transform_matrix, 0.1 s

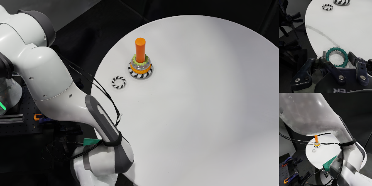R 435 -255 24, 15 75 -65, 98 -18 2, 65. Camera 494 -744 1210, 4 51 -86, 100 -8 0
matrix: 0.105 0.984 0.147 0.435 0.640 -0.180 0.747 -0.255 0.761 0.016 -0.648 0.024; gripper: 0.065

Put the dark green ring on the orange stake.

matrix: 0.107 0.986 0.126 0.443 0.634 -0.165 0.756 -0.219 0.766 0.000 -0.643 0.080; gripper: 0.025
